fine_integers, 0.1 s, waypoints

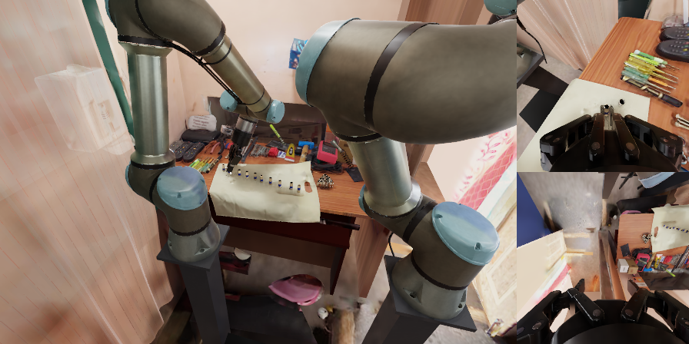R 374 -376 432, 46 0 -89, 2 100 1, 88. L 378 332 36, -32 31 -89, 86 48 -15, 12. Camera -434 2 600, 80 20 -56, 24 -97 -1
37378,-37599,43183,308,26623,105,8759,37827,33176,3611,-13999,-22916,-1320,1154

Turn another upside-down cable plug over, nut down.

37378,-37599,43183,309,26623,105,8760,39032,32799,3446,-11407,-22022,-3078,0
